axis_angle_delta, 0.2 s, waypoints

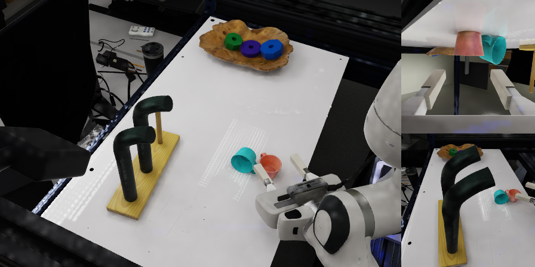R 311 92 76, 66 -72 -21, 73 68 -3, 79. Camera 229 709 870, 28 -60 -75, -90 -43 0

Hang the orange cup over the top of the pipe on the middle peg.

position: 0.5 -0.6 -1.3; rotation: -0.40 -0.85 0.35 0.1; gripper: 7.9
